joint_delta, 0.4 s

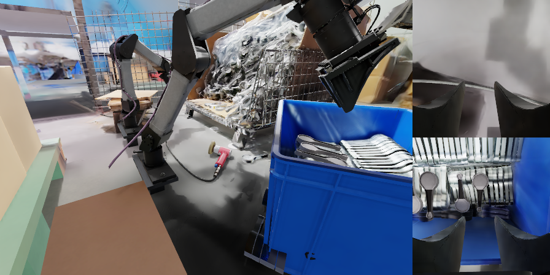R joints -54 121 141 -71 0 -1, 292 -618 364, 37 -50 -78, -80 -60 1, 41. L joints 24 89 59 -34 11 21, 316 338 178, 48 0 -88, 0 -100 0, 41. Camera -128 -780 438, 47 79 -39, 86 -51 0

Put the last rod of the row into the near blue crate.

R500513489508502501501 L500500500500500500501
